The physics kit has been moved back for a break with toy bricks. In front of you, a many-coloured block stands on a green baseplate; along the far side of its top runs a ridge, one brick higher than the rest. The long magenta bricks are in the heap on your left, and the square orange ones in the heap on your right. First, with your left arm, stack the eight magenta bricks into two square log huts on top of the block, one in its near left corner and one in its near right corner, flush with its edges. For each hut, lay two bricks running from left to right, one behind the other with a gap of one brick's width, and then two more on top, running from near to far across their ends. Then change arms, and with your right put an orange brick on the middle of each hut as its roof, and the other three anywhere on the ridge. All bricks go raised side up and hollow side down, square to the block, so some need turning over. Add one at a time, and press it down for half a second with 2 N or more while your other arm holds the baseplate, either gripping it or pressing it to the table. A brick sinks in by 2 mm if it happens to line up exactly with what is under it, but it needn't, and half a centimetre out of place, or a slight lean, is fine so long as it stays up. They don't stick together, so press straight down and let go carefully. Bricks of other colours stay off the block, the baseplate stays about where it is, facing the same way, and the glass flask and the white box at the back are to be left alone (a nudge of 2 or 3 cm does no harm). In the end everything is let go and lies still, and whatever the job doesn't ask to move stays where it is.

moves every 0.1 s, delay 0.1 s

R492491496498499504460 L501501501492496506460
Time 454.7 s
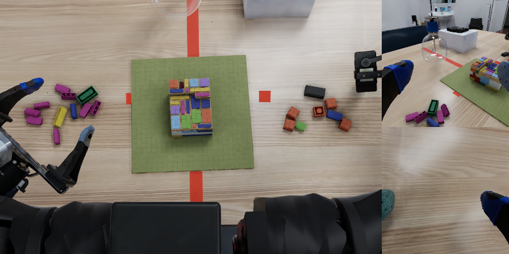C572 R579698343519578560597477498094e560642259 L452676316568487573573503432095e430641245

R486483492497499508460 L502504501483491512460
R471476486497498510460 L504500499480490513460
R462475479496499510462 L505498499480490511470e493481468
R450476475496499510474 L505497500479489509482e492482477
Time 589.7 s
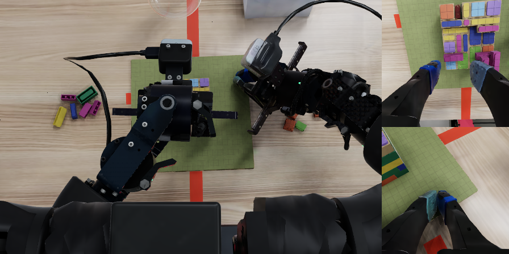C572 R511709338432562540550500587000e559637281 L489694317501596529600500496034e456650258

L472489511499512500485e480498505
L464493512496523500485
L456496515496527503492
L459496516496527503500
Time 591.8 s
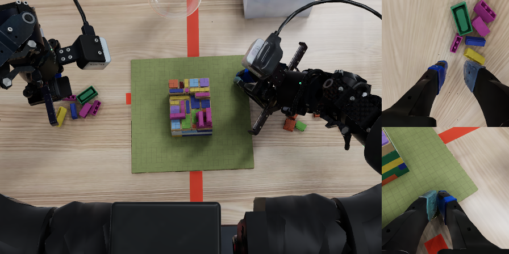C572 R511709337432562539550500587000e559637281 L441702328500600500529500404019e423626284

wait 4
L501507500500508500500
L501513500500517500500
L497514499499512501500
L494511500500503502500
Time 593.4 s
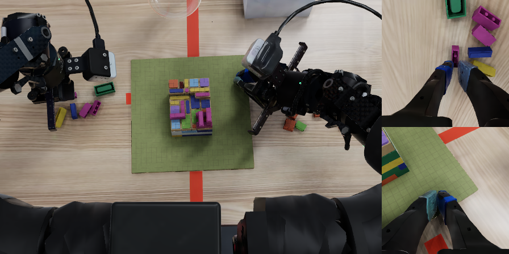C572 R511709337432562539550500587000e559637281 L442708329501600501513501401006e426624288

L499502499500499500494
L499501499500499500494
L499501498
L499501499
hold
hold
L499501499
L499501498
L499501498
L499501499
hold
L499501498
L499501498
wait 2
L500496499
L500491499
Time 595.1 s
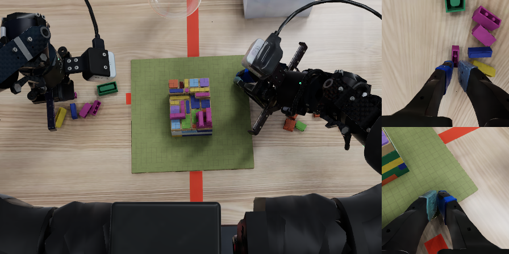C572 R511709337432562539550500587000e559637281 L442708329501600501514501401006e425624288

L504484496500502500494
L510479496500504500494
L524481488501506499494
L535484481502506499494
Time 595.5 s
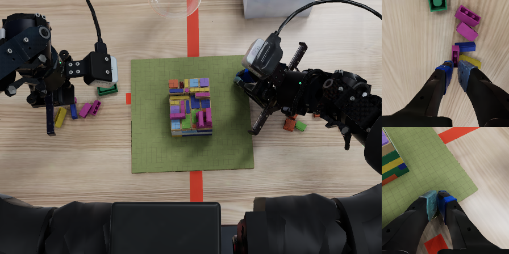C572 R511709337432562539550500587000e559637281 L444704325499600499511499401006e423623286

L539497474500506498494e502517486
L537507475500506498494e508524485
L525513484500505499494
L516512492500505499494
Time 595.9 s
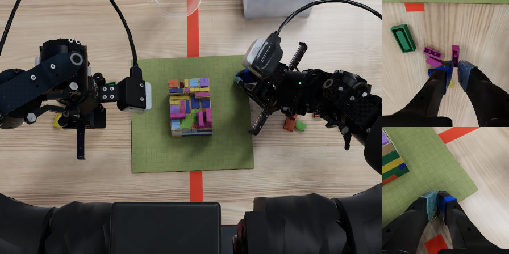C572 R511709337432562539550500587000e559637281 L457704316500600499504499400006e423628282

L505509501
L501509500e505508495
L500505502e504508494
L501502502
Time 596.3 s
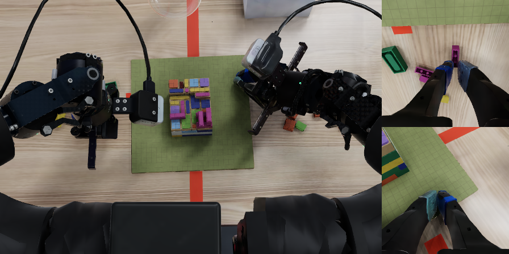C572 R511709337432562539550500587000e559637281 L460708315499600500500500400006e426631281

L501501502501500499514
L501501502501500499512
L501500501500500500509
L501498503
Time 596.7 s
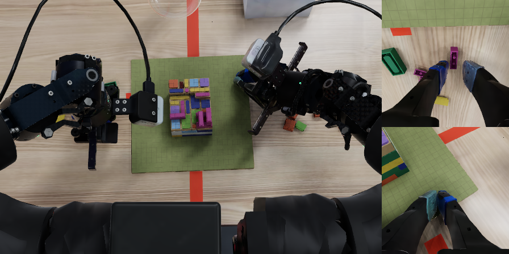C572 R511709337432562539550500587000e559637281 L460709315500600500501500400017e426632280

L501498503
L500498503
L500493502
L500487501
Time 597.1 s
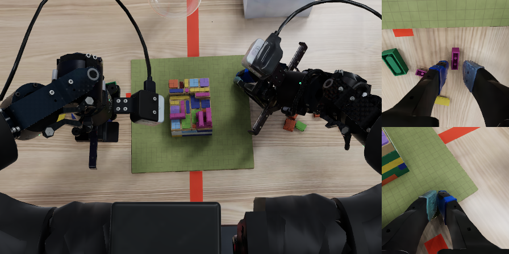C572 R511709337432562539550500587000e559637281 L460709315500600500501500400017e426632280

L501487501500489502500
L499490503501478505500
L500492501500473505516
L504494498498474504516
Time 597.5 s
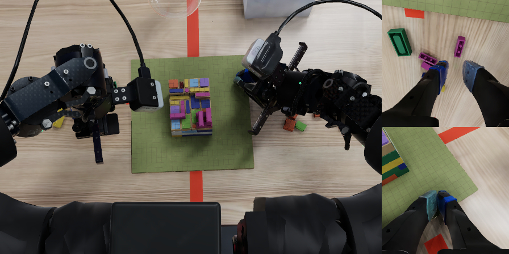C572 R511709337432562539550500587000e559637281 L459704316494600500521501402020e426632280

L502493499498473505509
L503493499497473505500
L501494499496473504500
L502494499496473504500
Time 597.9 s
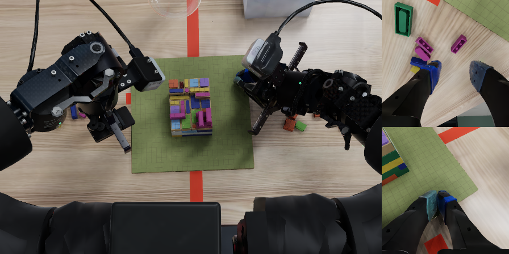C572 R511709337432562539550500587000e559637281 L459702315489599493556501417032e430634281

L501494500496473504500
L502493500496473504500e505495512
L502494502495472503500e504492514
L501495503495474504500
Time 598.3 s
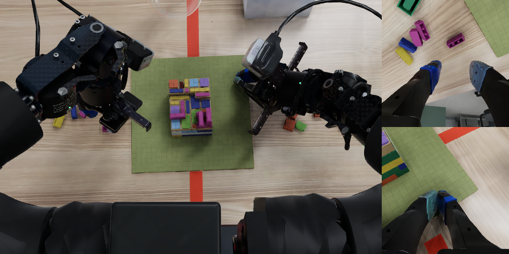C572 R511709337432562539550500587000e559637281 L460699315489598483584500446032e433634284

L502499501494473503500
L505502502494473502500
L504504503494472501500e508496510
L504504502494472501500e506495510
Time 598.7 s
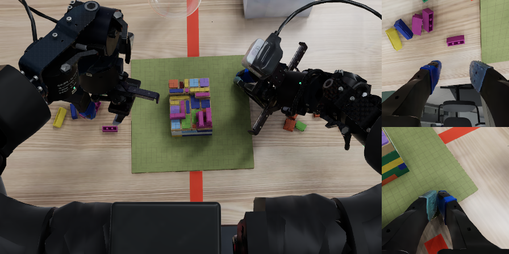C572 R511709337432562539550500587000e559637281 L461699315495596471598500481032e436634287

L499507502497484502500
L500511501499496500500
L501507500
L501503498
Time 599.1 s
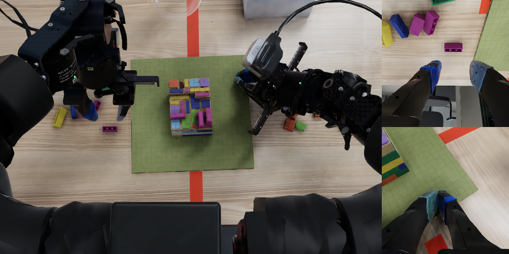C572 R511709337432562539550500587000e559637281 L461702317500594467600500500032e438633289

hold
hold
L500507498499499500500
L499513497
L500515497
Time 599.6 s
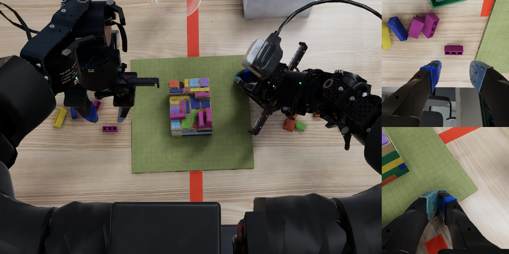C572 R511709337432562539550500587000e559637281 L461704316500594467600500500032e439633289

L500512498
L501509499
L501508499
L501505500
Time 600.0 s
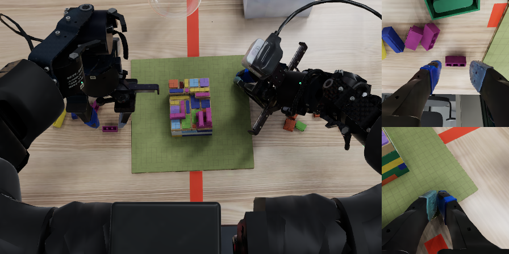C572 R511709337432562539550500587000e559637281 L461708316500594466600501501032e442634290

L501503500e501497504
L501502500500500499481
L498500501500500501481
L499500501500500500489
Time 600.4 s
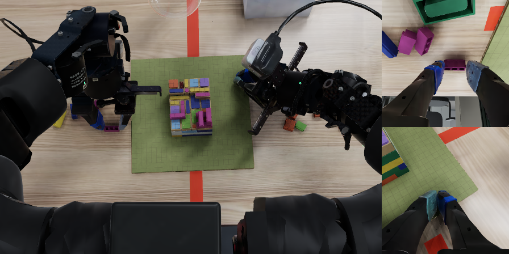C572 R511709337432562539550500587000e559637281 L462710315501594466600499501024e443634290

L499500501500500500492
L499500500500500500492
L499500500500500500492
L500495500
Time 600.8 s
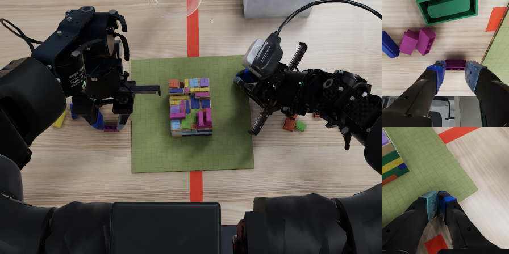C572 R511709337432562539550500587000e559637281 L462710315501594466600499501022e442634290

L500490500
L499491501512500500490
L500495503523500500490
L502497498527502498490
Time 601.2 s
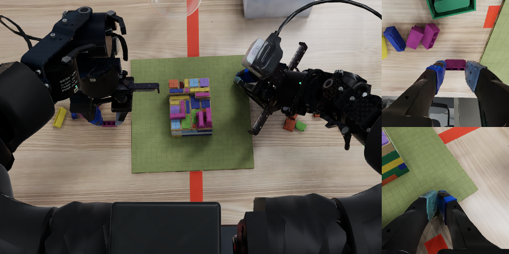C572 R511709337432562539550500587000e559637281 L461707317500597476600501502022e437634287

L505495499528502497490
L503495499528501498490
L502496498527501498490
L501498498527501498490e493510455
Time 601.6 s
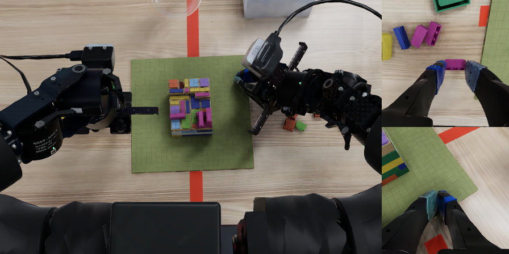C572 R511709337432562539550500587000e559637281 L461706317499599516600500501022e427636272

L499499498527500499490e499511452
L500501497526499498490
L501501497527500498490
L501501498527500498490
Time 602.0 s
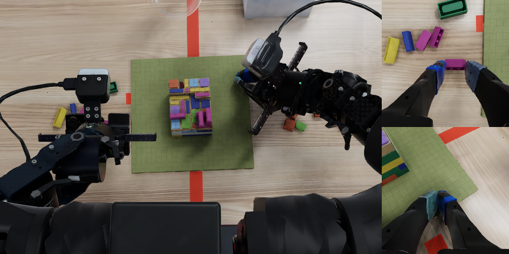C572 R511709337432562539550500587000e559637281 L461706317500584554600500500022e426639256

L498504497526499499490
L497504498526499500490e525510467
L497504497526499500490e530511473
L495509495514498500490
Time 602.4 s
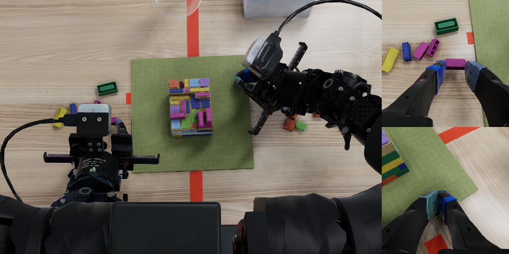C572 R511709337432562539550500587000e559637281 L462705318502555583600500498022e432642244

L494513496502498501490
L497506501
L499502503
L499501502500499500514
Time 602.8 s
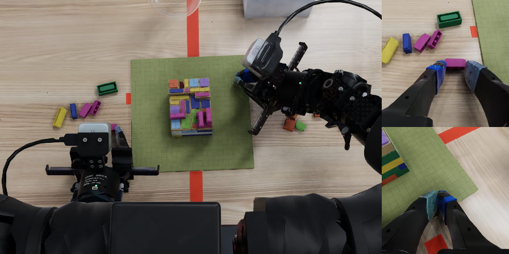C572 R511709337432562539550500587000e559637281 L461708316500550587600500500022e437644242

L498500501500499500512
L499499502500499500508
L499499501
L498500501
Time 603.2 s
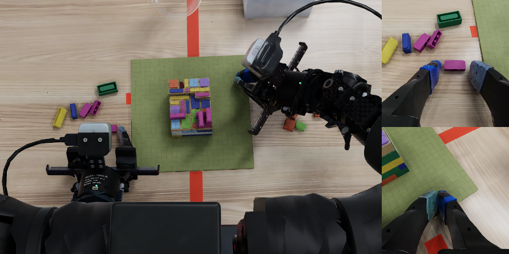C572 R511709337432562539550500587000e559637281 L461709317500550587600501500033e438644242

hold
L499494501
L500488500
L500487500489500500500
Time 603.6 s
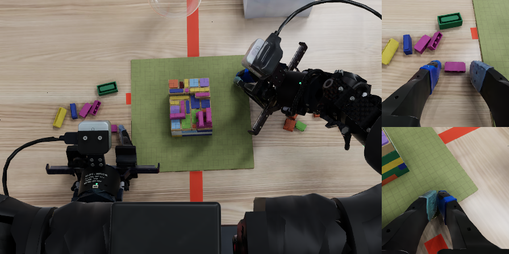C572 R511709337432562539550500587000e559637281 L461707317499550587600500501033e437644242

L498492498478501501500
L502488502475501500500e485494508
L503488502475501499500e492498513
L501488503475499499500
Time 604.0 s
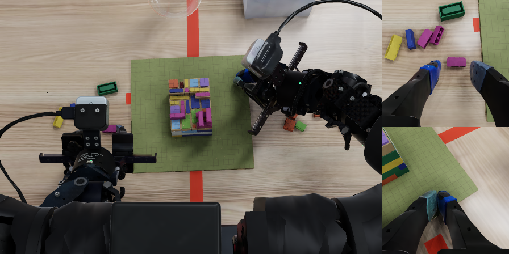C572 R511709337432562539550500587000e559637281 L461705315500575566600500500033e431641245

L499487504475500501500
L500488504475501501500
L501490501474501501500e507504531
L499491502474500501500e513505532
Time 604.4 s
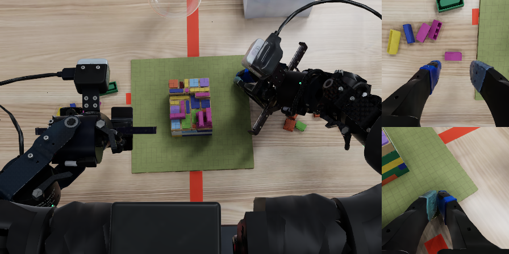C572 R511709337432562539550500587000e559637281 L461701315500594533600500500033e429641257

L500492502473499500500
L498495504473499501500
L499498505473500502500
L500504502472500501500
